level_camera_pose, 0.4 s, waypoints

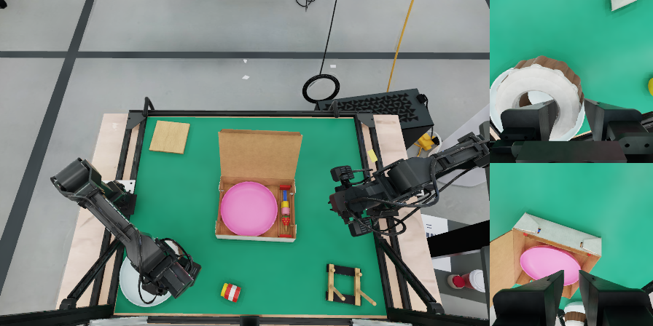R 249 812 222, -45 89 3, 23 15 -96, 15. L -222 914 71, 0 100 0, 91 0 -42, 34. Camera 1012, -1 91 40, 100 1 0
R562703306455589503523515404015 L445729268500600500591500458034

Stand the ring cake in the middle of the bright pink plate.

R574696305450586503494500400016 L473725286500600500562500421030
